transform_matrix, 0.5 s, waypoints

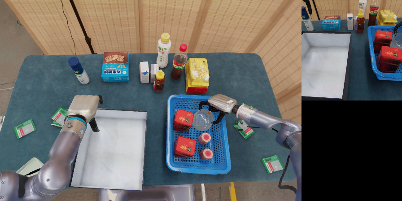R 435 -325 81, -33 57 -75, 87 49 -2, 71, tips -23 80 127, -36 138 136, -34 80 85, -48 80 71, -62 79 58. L 435 129 221, -3 -18 -98, 99 -15 -1, 96, tips -5 68 139, 7 151 141, 19 78 94, 34 77 79, 51 79 68. Camera 199 -22 831, 41 -7 -91, -12 -99 2
right matrix: -0.359 0.871 -0.335 0.435 0.662 0.491 0.567 -0.325 0.658 -0.018 -0.753 0.081; gripper: 0.071; thumb: -0.023 0.080 0.127; index: -0.036 0.138 0.136; middle: -0.034 0.080 0.085; ring: -0.048 0.080 0.071; little: -0.062 0.079 0.058
left matrix: 0.143 0.989 -0.034 0.435 0.973 -0.147 -0.179 0.129 -0.182 -0.007 -0.983 0.221; gripper: 0.096; thumb: -0.005 0.068 0.139; index: 0.007 0.151 0.141; middle: 0.019 0.078 0.094; ring: 0.034 0.077 0.079; little: 0.051 0.079 0.068

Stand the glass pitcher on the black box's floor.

right matrix: -0.361 0.873 -0.327 0.435 0.663 0.487 0.569 -0.324 0.656 -0.011 -0.755 0.136; gripper: 0.026; thumb: -0.023 0.079 0.127
left matrix: 0.138 0.990 -0.022 0.438 0.972 -0.140 -0.191 0.110 -0.193 0.005 -0.981 0.234; gripper: 0.092
